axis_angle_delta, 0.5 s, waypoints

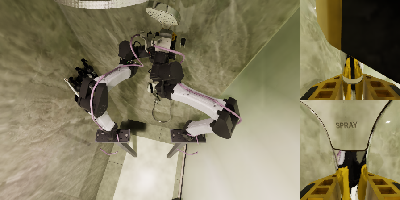R 289 -77 491, 91 -24 35, -26 -96 3, 27. L 299 -88 417, -6 -96 27, -97 -1 -25, 22. Camera -195 -18 856, 46 2 -89, 1 -100 -2

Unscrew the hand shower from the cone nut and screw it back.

right position: -0.4 -0.5 0.4; rotation: 0.80 0.09 -0.60 2.7; gripper: 0.0
left position: -0.3 -0.2 -0.2; rotation: 0.08 -0.28 -0.96 1.7; gripper: 0.0
